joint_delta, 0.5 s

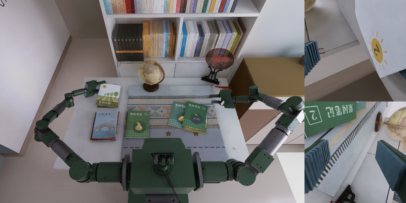R joints 30 48 -68 -78 28 -44 -21, 562 -409 110, 38 76 -52, 23 47 85, 56. L joints -4 37 39 -62 -22 -43 36, 733 452 75, 61 -71 -36, -3 42 -91, 86. Camera -191 36 1191, 56 1 -83, 0 -100 -1

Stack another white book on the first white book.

R509502501479503524500498 L479496522500529499479501
